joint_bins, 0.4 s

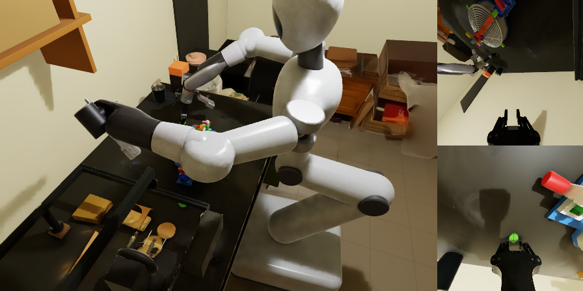R joints 84 25 -119 -51 -73 -47 0, 576 -197 14, 23 11 -97, -41 91 0, 24. L joints -99 43 95 -45 95 -45 53, 633 222 374, 41 -75 -52, 63 64 -43, 25. Camera 44 879 976, 21 -69 -69, -96 -29 0

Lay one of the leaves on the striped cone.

142 137 131 111 135 117 138 0 128 128 128 128 128 128 128 96
